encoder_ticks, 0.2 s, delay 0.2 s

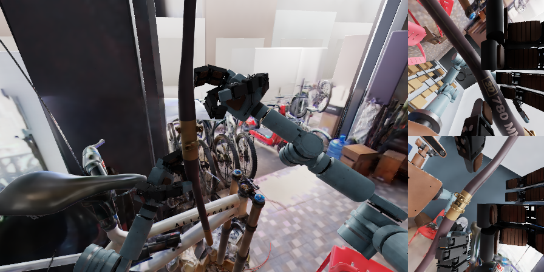R joints 160 -69 38 81 -58 -2 12, 431 -130 1611, -59 80 -11, -80 -60 -7, 70, tips -74 -66 114, -91 -146 119, -67 -158 116, -14 -82 61, 5 -92 53. L joints -111 -106 -65 69 21 36 78, 388 -82 1414, -59 -81 0, 76 -56 32, 28, tips -72 79 103, -75 123 111, -47 120 105, -12 82 60, 8 92 53. Torso joints 371. Base. Head -15 25. Camera 43 -13 1697, 87 -23 -44, -26 -96 -1
3867,1264,2486,2973,1392,2021,2189,70,-74,-66,114,-91,-146,119,-67,-158,116,-14,-82,61,5,-92,53,779,847,1307,2837,2291,2460,2932,28,-72,79,103,-75,123,111,-47,120,105,-12,82,60,8,92,53,371,0,0,2048,1877,2335

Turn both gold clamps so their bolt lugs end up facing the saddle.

3911,1262,2447,2931,1454,2071,2249,72,-74,-66,114,-91,-146,119,-67,-157,116,-14,-81,61,5,-92,53,779,847,1307,2837,2291,2460,2932,0,-73,80,103,-75,123,111,-47,120,105,-12,82,60,8,92,53,371,0,0,2048,1877,2335
